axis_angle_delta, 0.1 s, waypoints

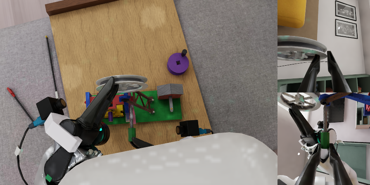R 183 19 226, 57 75 33, 7 35 -93, 12. L 273 36 327, 69 -69 22, 2 32 95, 11. Camera 163 17 781, 19 -4 -98, -20 -98 0

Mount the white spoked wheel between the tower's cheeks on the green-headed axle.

right position: -0.1 0.4 0.2; rotation: 0.23 0.89 0.39 0.1; gripper: 0.0
left gripper: 0.0
